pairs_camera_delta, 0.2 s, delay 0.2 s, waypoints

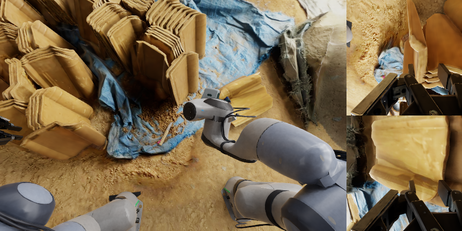R 270 -53 906, 62 -11 78, -65 48 58, 40. L -612 70 676, 40 27 87, -50 -74 46, 41. Camera 1015, 0 -30 -95

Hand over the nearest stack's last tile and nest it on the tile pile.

R: position x=+1 y=+0 z=-1 rotation rx=+0.2 ry=-0.2 rz=+0.3 grip=+1 | L: position x=+12 y=+23 z=+39 rotation rx=-0.3 ry=-0.1 rz=+0.1 grip=+1
